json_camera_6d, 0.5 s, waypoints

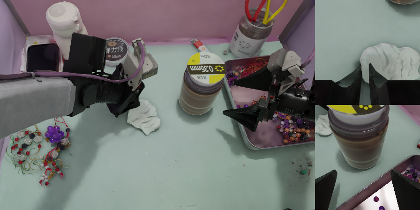R 180 -19 559, -88 -27 38, 43 -79 43, 87. L -55 -9 611, 64 1 77, 49 77 -42, 10. Camera 562, 3 -45 -89
{"right": {"position": [0.180, -0.019, 0.559], "rotation": [-0.186, -0.545, -0.818, 0.430, -0.794, 0.431], "gripper": 0.087}, "left": {"position": [-0.055, -0.009, 0.611], "rotation": [0.593, -0.640, -0.489, 0.486, 0.769, -0.416], "gripper": 0.010}}

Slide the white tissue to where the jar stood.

{"right": {"position": [0.180, -0.019, 0.559], "rotation": [-0.186, -0.544, -0.818, 0.429, -0.794, 0.431], "gripper": 0.087}, "left": {"position": [-0.027, -0.082, 0.632], "rotation": [0.568, -0.624, -0.537, 0.482, 0.781, -0.398], "gripper": 0.000}}
